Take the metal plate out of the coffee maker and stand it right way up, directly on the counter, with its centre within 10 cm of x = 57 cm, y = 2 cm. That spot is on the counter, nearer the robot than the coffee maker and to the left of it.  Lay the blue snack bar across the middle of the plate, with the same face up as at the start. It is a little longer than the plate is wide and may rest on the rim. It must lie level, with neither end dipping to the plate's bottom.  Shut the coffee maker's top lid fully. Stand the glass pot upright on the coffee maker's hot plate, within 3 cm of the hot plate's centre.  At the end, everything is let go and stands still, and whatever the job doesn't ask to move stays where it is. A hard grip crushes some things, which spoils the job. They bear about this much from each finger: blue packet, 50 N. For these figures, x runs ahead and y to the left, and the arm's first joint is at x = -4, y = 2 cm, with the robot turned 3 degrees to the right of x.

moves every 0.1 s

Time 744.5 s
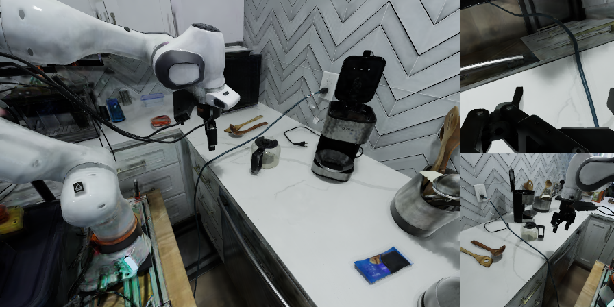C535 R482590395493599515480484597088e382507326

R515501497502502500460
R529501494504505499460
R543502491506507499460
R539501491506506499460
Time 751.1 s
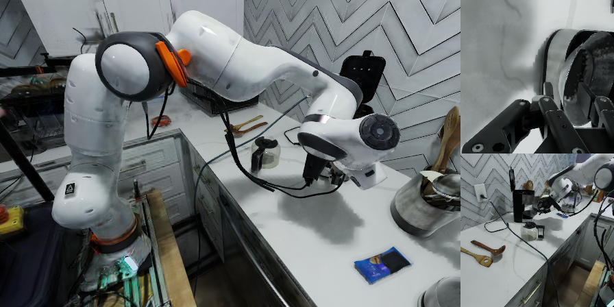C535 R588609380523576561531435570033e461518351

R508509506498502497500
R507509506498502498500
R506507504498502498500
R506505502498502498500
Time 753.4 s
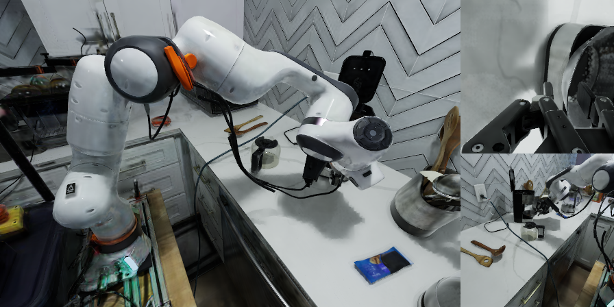C535 R590612382526577559531436570031e463519352

R499498500501500500468
R499498500501500500471
R499498500500500500481
R499499500500500500491
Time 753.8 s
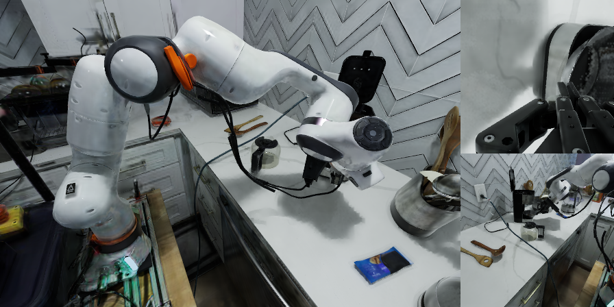C535 R590612382526577559531436570005e463519352

R499499499500500500495
R499499499500500500495
R499499499500500500495
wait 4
R494488487
R487476475
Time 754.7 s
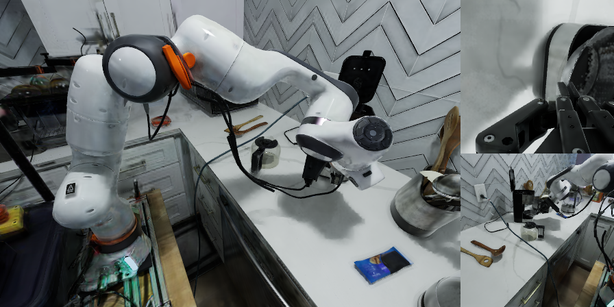C535 R590611381526576559531435570005e462518351

R477474465
R468477461
R460482462500497502495
R466490474500496502495
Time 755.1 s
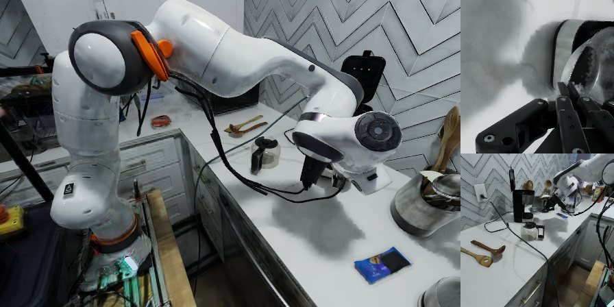C535 R585604369528576558533435569005e455513347

R461498488500496501495
R456504500499496501495
R448508507499496501495
R458506506498496500495
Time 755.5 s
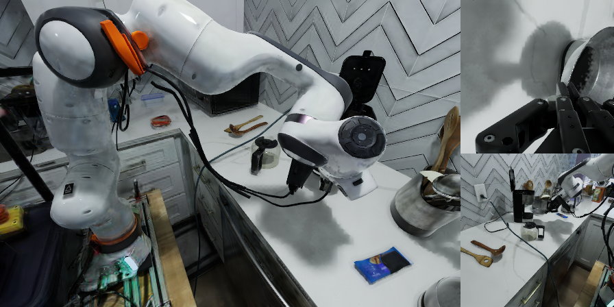C535 R573605368526576560533435568005e448509345

R458506508498497499495
R458507509498497498495
R454510511498498498495
R463507509498498498495
